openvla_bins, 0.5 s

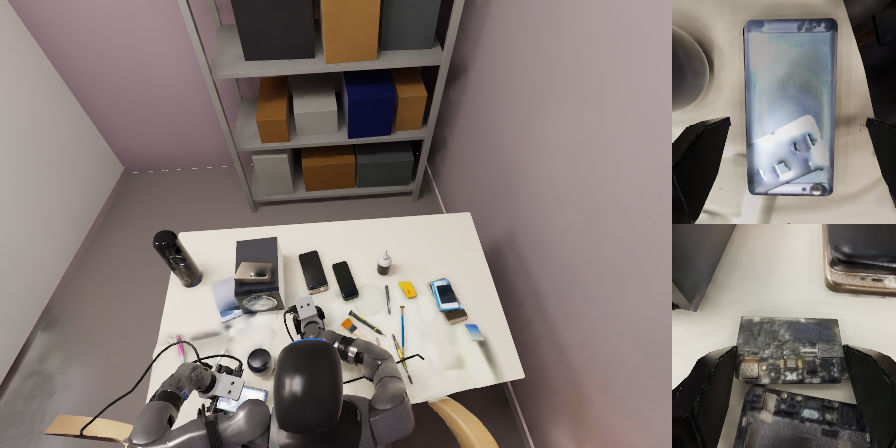R -93 271 1179, -24 -25 94, 94 -31 16, 60. L -270 449 993, 38 61 70, -21 79 -57, 77. Camera 1135, -3 -57 -82

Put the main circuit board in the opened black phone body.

127 128 128 128 128 128 145 128 128 128 128 128 128 244
